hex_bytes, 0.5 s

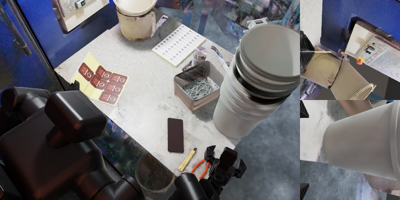R 322 1024 346, 41 59 70, 86 0 -50, 108. L -384 1064 727, 26 -13 96, 83 -47 -29, 1. Camera 1161, 0 86 51, 100 0 0

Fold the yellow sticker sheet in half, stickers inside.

8008008008008008000008149EF84A745814C9EFFF
